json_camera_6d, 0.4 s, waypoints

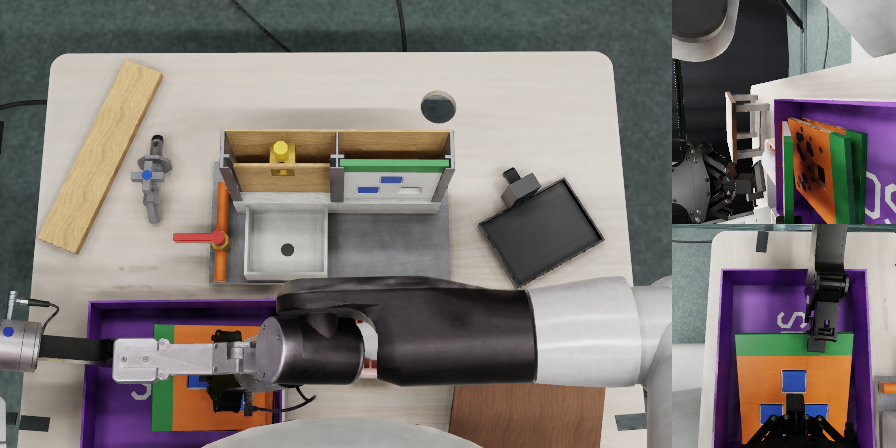R -145 173 960, -49 23 84, -2 -97 25, 0. L -210 159 992, 94 13 33, -35 24 91, 8. Camera 1092, 0 -25 -97
{"right": {"position": [-0.145, 0.173, 0.960], "rotation": [-0.872, -0.111, -0.476, -0.015, -0.967, 0.253], "gripper": 0.000}, "left": {"position": [-0.210, 0.159, 0.992], "rotation": [-0.045, 0.962, -0.268, -0.351, 0.236, 0.906], "gripper": 0.008}}

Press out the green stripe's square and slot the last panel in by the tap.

{"right": {"position": [-0.155, 0.177, 0.979], "rotation": [-0.877, -0.108, -0.469, -0.015, -0.968, 0.251], "gripper": 0.000}, "left": {"position": [-0.210, 0.159, 0.992], "rotation": [-0.047, 0.962, -0.269, -0.350, 0.236, 0.906], "gripper": 0.000}}
